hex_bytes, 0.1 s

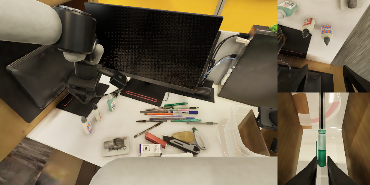R 457 454 278, 11 92 37, -96 0 27, 15. L -164 318 299, -26 97 1, -3 0 -100, 55. Base. Camera 538, 0 72 69, 100 0 0

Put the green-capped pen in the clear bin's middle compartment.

7FF7FC801800800800B6380080080080080080061C800800800
